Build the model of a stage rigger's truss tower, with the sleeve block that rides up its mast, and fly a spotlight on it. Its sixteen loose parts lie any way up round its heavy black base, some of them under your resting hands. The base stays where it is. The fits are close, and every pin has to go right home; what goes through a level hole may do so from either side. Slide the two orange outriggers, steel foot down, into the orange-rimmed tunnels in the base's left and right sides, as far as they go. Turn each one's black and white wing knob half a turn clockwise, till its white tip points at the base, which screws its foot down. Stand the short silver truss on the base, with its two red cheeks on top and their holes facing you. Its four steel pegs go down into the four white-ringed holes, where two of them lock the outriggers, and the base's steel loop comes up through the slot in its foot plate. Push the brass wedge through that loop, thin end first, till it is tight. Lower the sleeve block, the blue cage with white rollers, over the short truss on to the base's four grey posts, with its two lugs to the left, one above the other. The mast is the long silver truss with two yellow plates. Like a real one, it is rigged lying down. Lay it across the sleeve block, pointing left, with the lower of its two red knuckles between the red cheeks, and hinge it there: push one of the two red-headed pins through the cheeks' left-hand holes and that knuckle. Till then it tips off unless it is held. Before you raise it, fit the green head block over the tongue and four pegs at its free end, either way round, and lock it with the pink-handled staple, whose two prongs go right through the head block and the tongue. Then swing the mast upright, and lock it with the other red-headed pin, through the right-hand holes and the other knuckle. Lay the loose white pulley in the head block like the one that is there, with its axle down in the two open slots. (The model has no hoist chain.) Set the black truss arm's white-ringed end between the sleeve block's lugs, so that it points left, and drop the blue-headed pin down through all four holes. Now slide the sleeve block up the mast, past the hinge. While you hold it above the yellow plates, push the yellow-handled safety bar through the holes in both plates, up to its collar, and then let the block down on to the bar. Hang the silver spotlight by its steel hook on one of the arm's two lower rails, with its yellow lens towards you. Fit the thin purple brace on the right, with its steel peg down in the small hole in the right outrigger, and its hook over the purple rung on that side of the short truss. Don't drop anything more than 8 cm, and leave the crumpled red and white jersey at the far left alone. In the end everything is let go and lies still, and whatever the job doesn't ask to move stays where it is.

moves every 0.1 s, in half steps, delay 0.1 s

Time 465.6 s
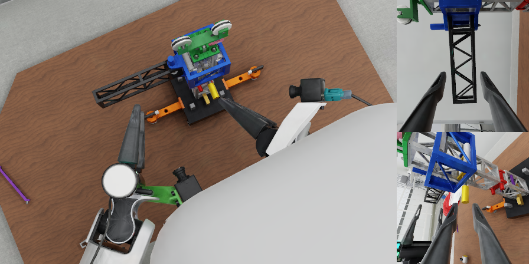C580 R508660289426525563545587519018e573657236 L480655283512500599499600500040e461650200

L496500494
L496498494
L497498492
L497498492
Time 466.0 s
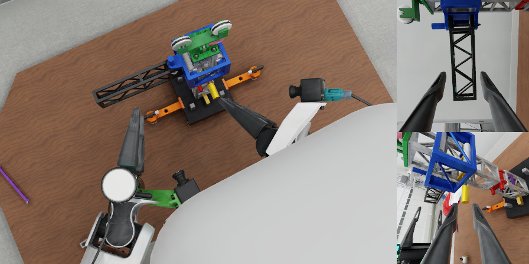C580 R508660289426525563545587519018e573657236 L480655282512500599499600500040e461650199

L497500496
hold
hold
hold
